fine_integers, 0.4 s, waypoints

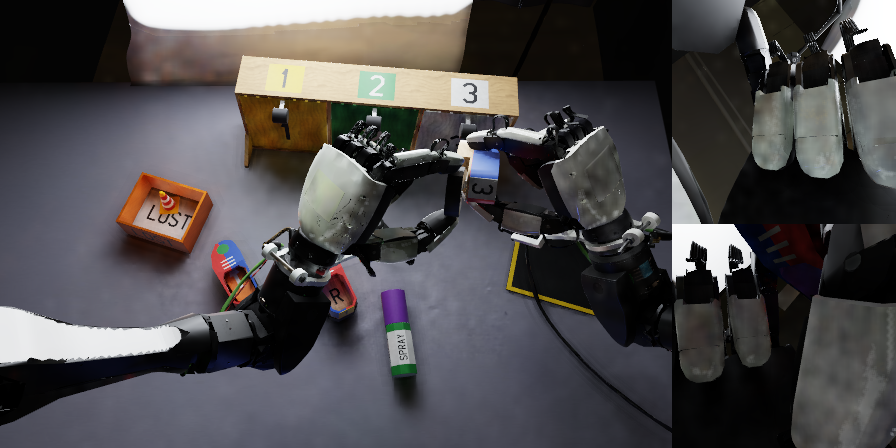R 473 -102 208, 6 100 -7, -63 -1 -78, 42, tips 40 105 69, 43 38 74, 22 73 5, 37 71 -9, 48 71 -25. L 421 -58 250, -15 -98 15, 63 2 77, 42, tips 44 -105 71, 44 -37 75, 22 -72 11, 34 -72 -3, 47 -70 -18. Camera 173 51 726, 40 1 -92, 2 -100 0
47347,-10223,20822,-15476,6026,4724,4239,3950,10451,6867,4283,3773,7448,2211,7344,470,3685,7143,-896,4828,7061,-2545,42129,-5816,24981,14058,3705,-6789,4248,4418,-10533,7147,4378,-3682,7463,2185,-7220,1083,3435,-7164,-333,4702,-7013,-1825

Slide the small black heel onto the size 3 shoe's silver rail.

47359,-10235,20825,-15475,6018,4738,2423,3954,10452,6865,4283,3775,7448,2211,7344,470,3683,7143,-898,4828,7062,-2545,42268,-6136,25060,14045,3652,-6781,2379,4418,-10543,7147,4378,-3676,7464,2185,-7220,1082,3435,-7164,-333,4703,-7013,-1824
